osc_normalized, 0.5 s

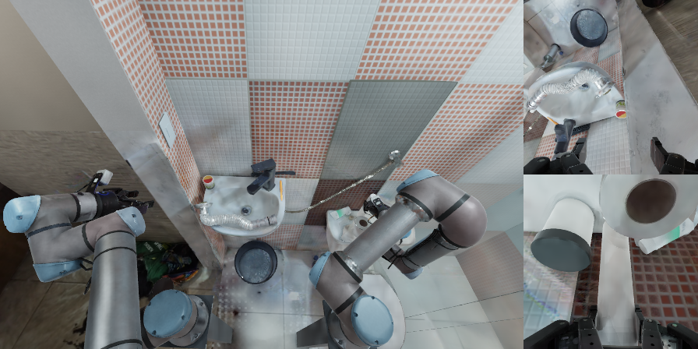R 599 -574 -120, 82 1 -58, -1 100 0, 42. L 318 440 305, 61 -35 -71, 50 87 0, 75. Camera -78 17 940, 63 2 -78, 3 -100 0

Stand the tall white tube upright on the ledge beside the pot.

[-0.238, 0.222, 0.698, 0.000, -0.005, -0.002, 0.94, 0.000, 0.000, 0.000, 0.000, 0.000, 0.000, -0.71]
